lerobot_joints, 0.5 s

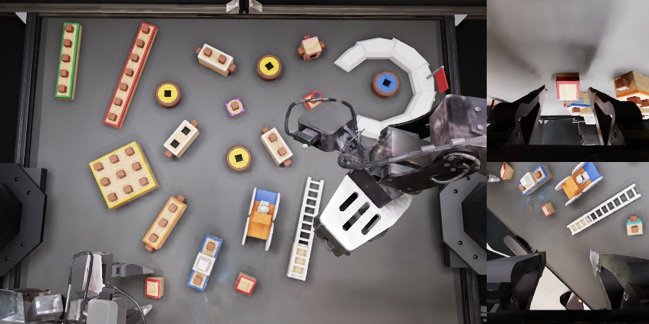R joints -10 -8 14 19 75 37, -12 -120 238, -30 25 -92, 58 -72 -38, 50. L joints -42 1 62 106 28 -140, -130 173 31, 0 -71 -70, 100 -1 0, 55. Camera 3 0 712, 14 0 -99, 0 -100 0
{"right_j1.pos": -10.3, "right_j2.pos": -8.3, "right_j3.pos": 13.9, "right_j4.pos": 19.0, "right_j5.pos": 75.1, "right_j6.pos": 36.7, "right_grip.pos": 88, "left_j1.pos": -42.0, "left_j2.pos": 0.6, "left_j3.pos": 62.4, "left_j4.pos": 106.3, "left_j5.pos": 28.1, "left_j6.pos": -140.5, "left_grip.pos": 98}

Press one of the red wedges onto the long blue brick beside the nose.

{"right_j1.pos": -10.3, "right_j2.pos": -8.3, "right_j3.pos": 13.9, "right_j4.pos": 19.0, "right_j5.pos": 75.1, "right_j6.pos": 36.7, "right_grip.pos": 89, "left_j1.pos": -40.8, "left_j2.pos": 4.0, "left_j3.pos": 61.4, "left_j4.pos": 111.9, "left_j5.pos": 28.3, "left_j6.pos": -145.5, "left_grip.pos": 100}
